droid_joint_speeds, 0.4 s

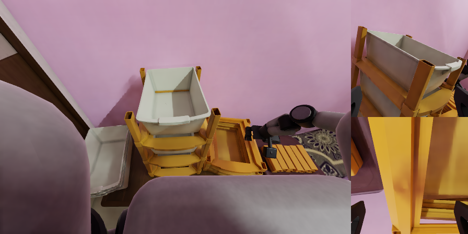R joints -24 83 -43 -114 -75 -37 -34, 416 -341 182, 25 -5 -97, 16 99 -1, 89. L joints -71 124 -118 -114 101 -46 -82, 239 333 475, 73 -67 14, -67 -68 29, 89. Torso joints 418. Base. Camera 64 59 721, 69 1 -72, 0 -100 -1

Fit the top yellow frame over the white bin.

[0.00, 0.00, 0.00, 0.00, 0.00, 0.00, 0.00, 0.01, 0.00, 0.00, 0.00, 0.00, 0.00, 0.00, 0.00, 0.00, 0.000, 0.042, -0.025, 0.013]
